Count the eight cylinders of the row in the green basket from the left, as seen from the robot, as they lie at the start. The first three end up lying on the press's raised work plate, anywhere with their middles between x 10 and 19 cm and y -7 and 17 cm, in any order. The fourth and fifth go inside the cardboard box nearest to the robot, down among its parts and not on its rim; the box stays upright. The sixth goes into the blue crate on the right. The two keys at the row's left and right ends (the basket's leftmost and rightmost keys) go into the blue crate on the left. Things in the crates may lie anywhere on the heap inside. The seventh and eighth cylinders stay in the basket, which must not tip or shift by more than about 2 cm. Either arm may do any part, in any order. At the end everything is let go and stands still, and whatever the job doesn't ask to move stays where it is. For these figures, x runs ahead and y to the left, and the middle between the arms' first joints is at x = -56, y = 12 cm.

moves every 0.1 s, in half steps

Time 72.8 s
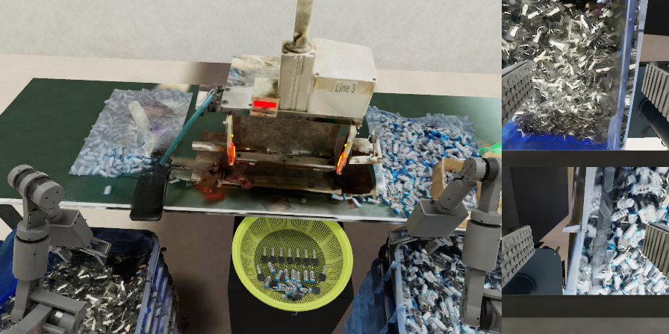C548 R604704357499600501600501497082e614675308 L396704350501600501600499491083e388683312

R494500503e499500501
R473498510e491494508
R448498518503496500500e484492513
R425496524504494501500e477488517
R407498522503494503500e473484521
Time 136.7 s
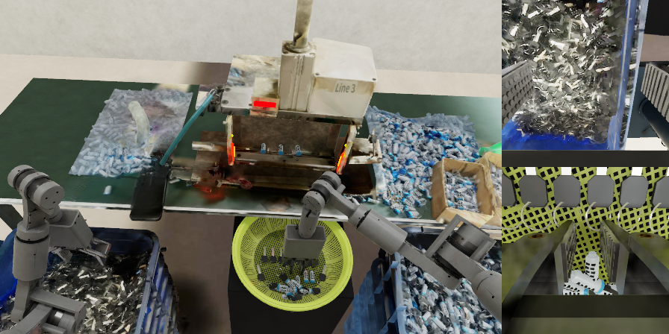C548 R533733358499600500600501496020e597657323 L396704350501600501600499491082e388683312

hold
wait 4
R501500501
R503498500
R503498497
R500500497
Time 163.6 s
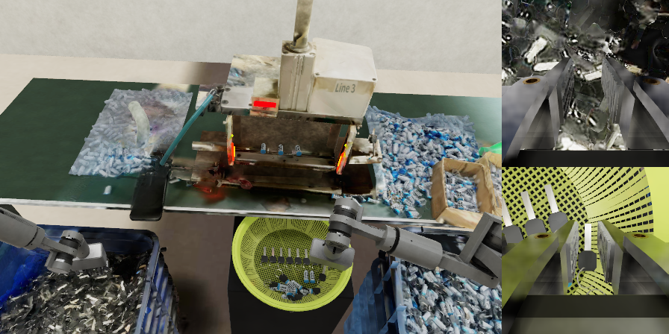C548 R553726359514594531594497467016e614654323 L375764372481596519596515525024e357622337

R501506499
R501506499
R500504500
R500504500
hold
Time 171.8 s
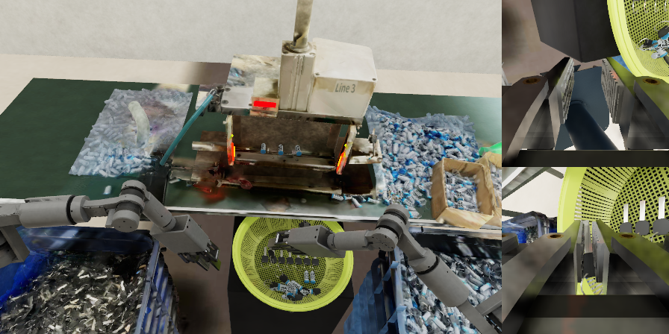C548 R514704363442572538576564495007e621677302 L480709350545589497588455484024e372644337

L634458502494500455500e554612463
L609462507493496459500e551608455
L586470510490492465500e551598449
L565480511489490469500e545584449
L544492513487490476500e537568452
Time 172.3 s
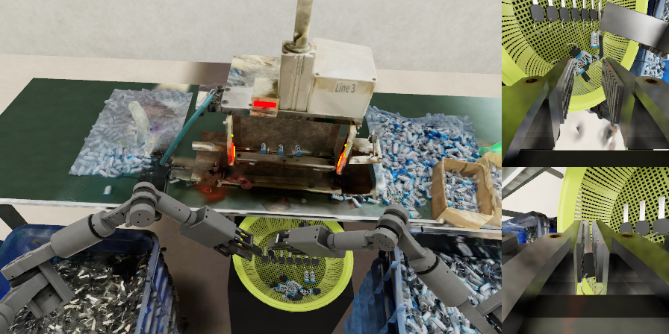C548 R514704363442572538576564495007e621677302 L504701354572569495569428492024e384668325

L525498511489492483500e527548462
L514500506494494489500e514528477
L504502501e504510490
hold
hold
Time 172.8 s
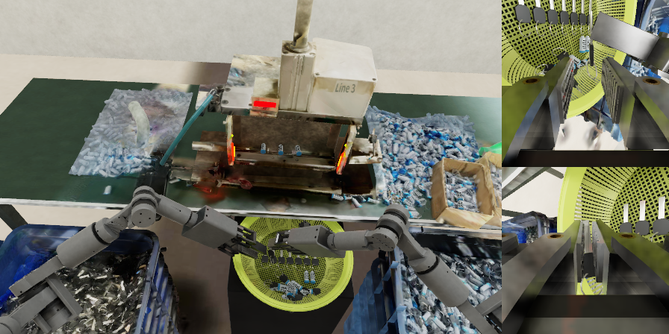C548 R514704363442572538576564495007e621677302 L506701355577564495564423497024e387675320

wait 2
L511506500
L521510499
L524512496
L516508496
L516512496
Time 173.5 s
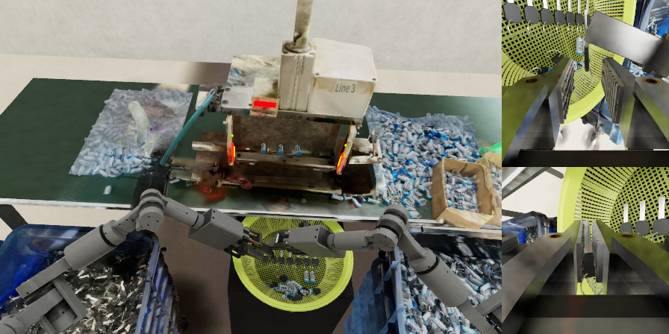C548 R514704363442572538576564495007e621677302 L510702355577564496564423497024e390676320

L520516500
Re510488507 L520518497
Re511488509 L518516496
L510508499499500501495
L503502500499500501495
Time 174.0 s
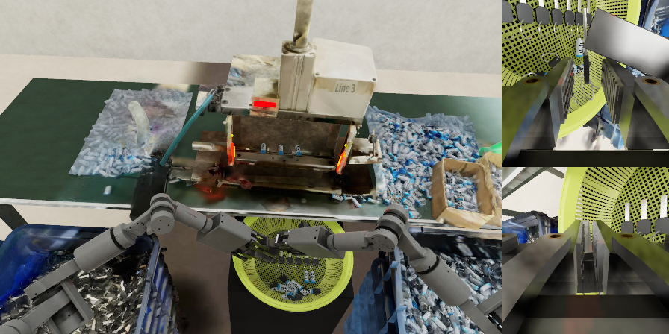C548 R513704363441572538576565495006e622676302 L515706355577564496564423497023e394676319

L500498500500500500493
L500500500500500500493
L500502500500500500493
L500500500500500500495
L500500500500500500495
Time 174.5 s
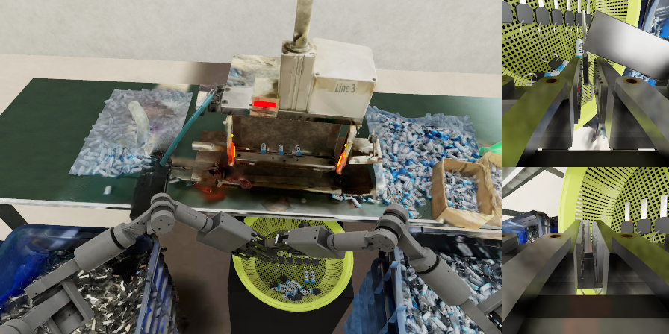C548 R513704363441572537576565495006e622676303 L515706355577564496564423497009e394676320

L500500500500500500495
hold
hold
hold
hold
R499500499500500500517
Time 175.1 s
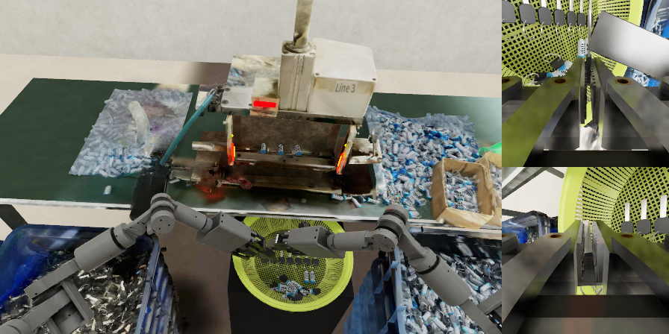C548 R513704363441572538576565495006e622676303 L515707355576564496564424498003e394676319

R500500500500500500517
R500500500500500500514
hold
hold
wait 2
R507494496
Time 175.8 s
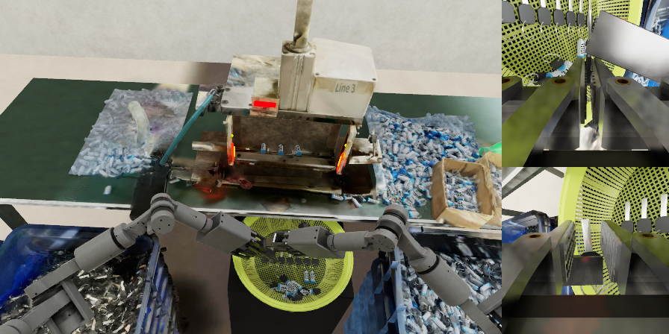C548 R513704362441572537576565495021e622675303 L515707355576564496564423498003e394676319

R511488492
R511486494
R506490497
R508488494e517482509 L492492500
R516482490e525478511 L484486501
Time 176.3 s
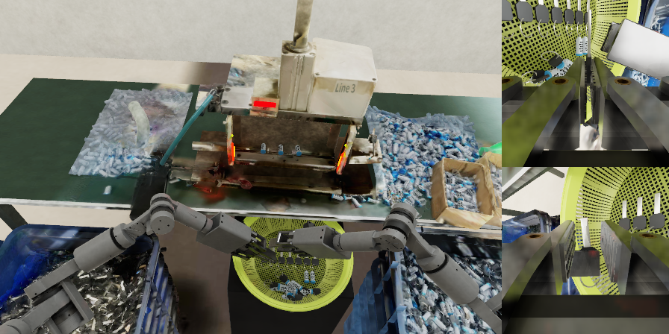C548 R516700360441572537576565495021e625673304 L514706354576564495564424497003e393676320

R520480492 L484486501
R517480492 L482486501
R517480492 L482484501
R517480492 L483486503
R510490496 L490492501
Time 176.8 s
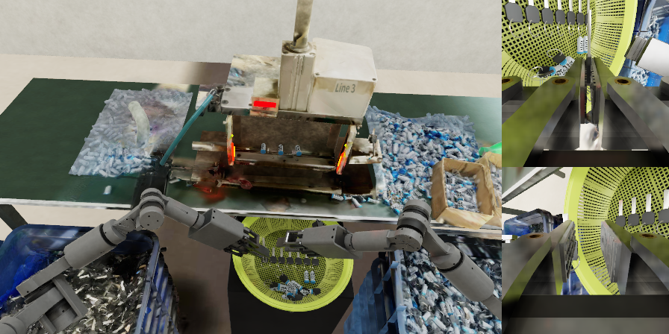C548 R520695358441571537576565495021e630670305 L510702355576565496564424497003e390675320

Re508488506
Re507490507
hold
hold
hold
L489502503500500503500e493494504
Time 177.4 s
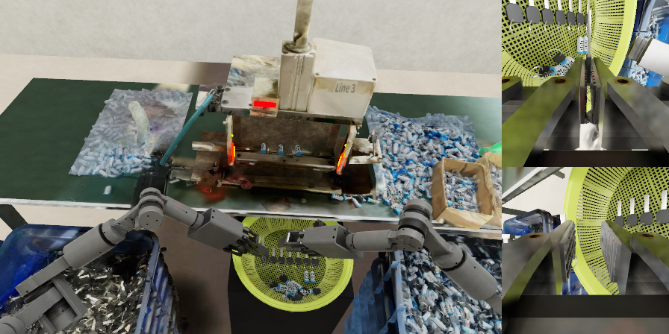C548 R521695358441572537576565495021e631668305 L509702355576565496565424497003e388674321

L458510506501502510500e469482511
L415518508503502520500e441464520
L376522511501500527500e415448525
L346528510500498534500e398432522
L322528505499496541500e390420517
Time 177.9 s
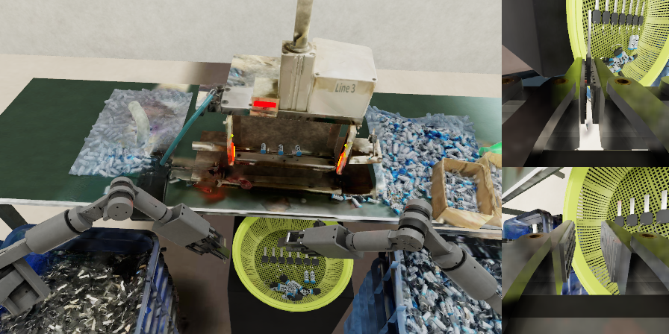C548 R521695358441572537576565495021e631668305 L479707356559581495581441497003e369662325

L306524498497494542500e390412508
L303518490496492541500e393410494
L312512481493490541500e405412487
L336504480493490535500e422422481
L376498480494492525500e442442481
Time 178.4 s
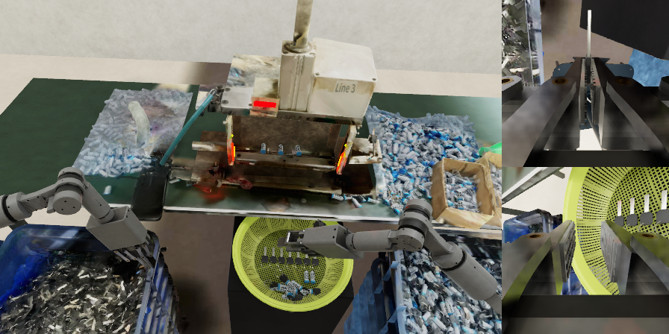C548 R521695358441572537576565495021e631668305 L432711351527596492596473507003e346641324

L425498487497494514500e466466486
L473500496e486486494
L494500500
hold
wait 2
L494524508e503504500
